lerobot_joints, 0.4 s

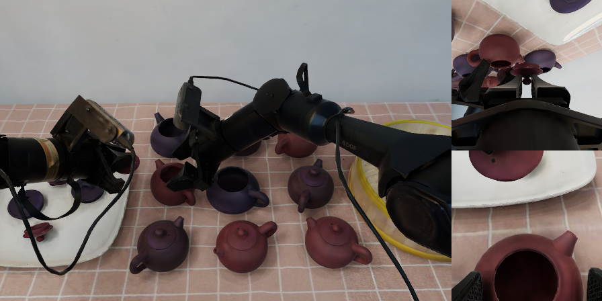R joints 30 145 -120 53 50 -86, 439 121 61, 4 74 -67, 100 -5 1, 63. L joints 4 103 -51 90 -33 -54, 423 205 111, 61 -47 -64, 68 72 12, 12. Camera 17 33 554, 69 1 -73, 0 -100 -1
{"right_j1.pos": 30.4, "right_j2.pos": 145.5, "right_j3.pos": -120.2, "right_j4.pos": 52.8, "right_j5.pos": 50.5, "right_j6.pos": -85.6, "right_grip.pos": 63, "left_j1.pos": 4.0, "left_j2.pos": 102.6, "left_j3.pos": -51.2, "left_j4.pos": 90.0, "left_j5.pos": -32.7, "left_j6.pos": -54.4, "left_grip.pos": 12}

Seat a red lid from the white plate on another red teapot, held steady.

{"right_j1.pos": 30.8, "right_j2.pos": 146.4, "right_j3.pos": -119.0, "right_j4.pos": 53.8, "right_j5.pos": 49.7, "right_j6.pos": -87.2, "right_grip.pos": 64, "left_j1.pos": -0.3, "left_j2.pos": 105.6, "left_j3.pos": -55.0, "left_j4.pos": 93.0, "left_j5.pos": -29.8, "left_j6.pos": -58.7, "left_grip.pos": 7}
